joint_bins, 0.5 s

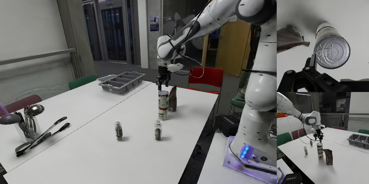R joints -9 1 -3 -128 2 129 -8, 514 -104 251, 0 2 -100, 9 100 2, 87. Camera 82 752 654, 55 -73 -40, -81 -59 -5

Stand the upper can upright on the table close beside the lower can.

128 131 128 129 126 130 129 253
